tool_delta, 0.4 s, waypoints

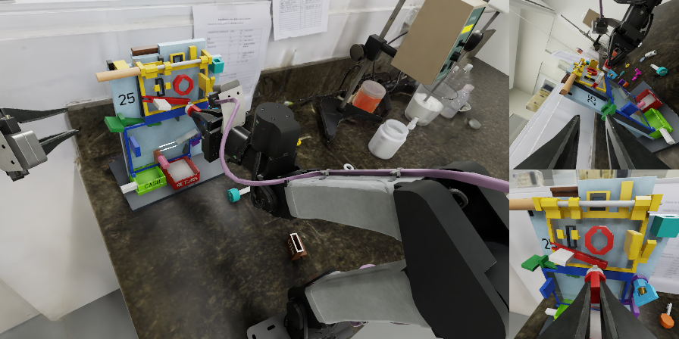R -35 364 443, -72 10 69, 69 1 72, 9. L -226 331 337, 72 2 69, 37 83 -41, 28. Camera 597, 15 74 66, 98 -20 0

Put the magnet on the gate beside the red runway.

R532499502500512499491 L501500500500500502499
